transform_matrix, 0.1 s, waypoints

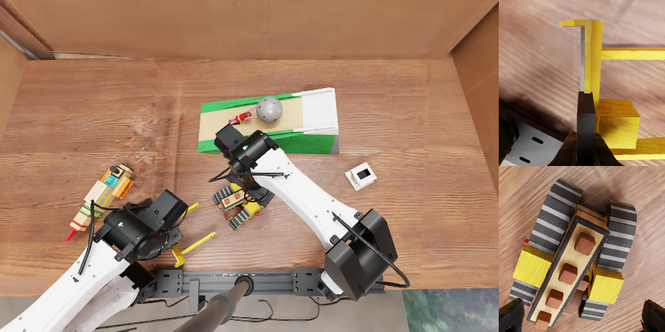R 237 -41 130, -3 1 -100, -60 -80 1, 71. L 111 182 112, 5 5 -100, 54 -84 -2, 8. Camera 53 -33 850, 33 0 -95, -1 -100 0
right matrix: 0.801 -0.597 -0.028 0.237 -0.597 -0.802 0.012 -0.041 -0.030 0.007 -1.000 0.130; gripper: 0.071
left matrix: 0.843 0.536 0.050 0.111 0.534 -0.844 0.051 0.182 0.070 -0.016 -0.997 0.112; gripper: 0.008

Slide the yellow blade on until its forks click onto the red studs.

right matrix: 0.926 -0.377 0.020 0.237 -0.377 -0.926 0.026 -0.041 0.009 -0.032 -0.999 0.144; gripper: 0.072
left matrix: 0.846 0.530 0.057 0.111 0.528 -0.848 0.043 0.182 0.071 -0.006 -0.997 0.112; gripper: 0.000
